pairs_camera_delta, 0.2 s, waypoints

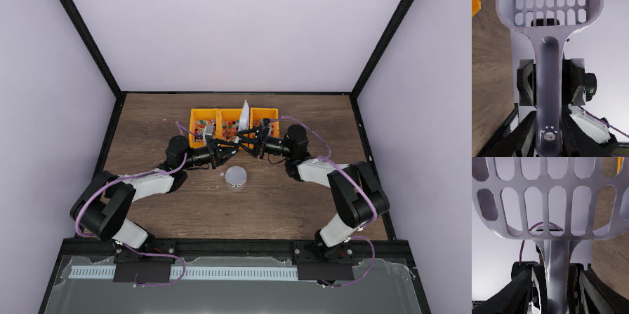R 15 -61 864, -97 -22 13, 0 51 86, 43. L -1 -29 847, 96 -23 15, 1 -51 -86, 19. Camera 953, 0 -50 -86

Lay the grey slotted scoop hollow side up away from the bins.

R: position x=+41 y=+6 z=-25 rotation rx=+3.6 ry=+0.2 rz=+0.1 grip=+1 | L: grip=-19
